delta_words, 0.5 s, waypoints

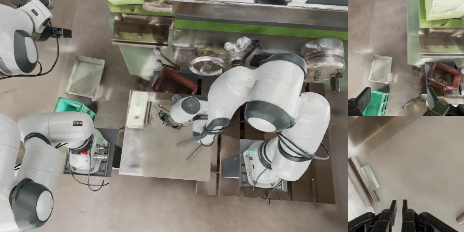R -28 1167 272, -29 96 3, 80 26 -53, 14. L -434 779 528, 4 88 48, 100 0 -8, 89. Camera 1242, 1 97 26, 100 -1 0

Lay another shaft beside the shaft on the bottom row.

R right 86 up 2 near 98 tipnear 7 cw 35 tipright 16 close 1 L open 1
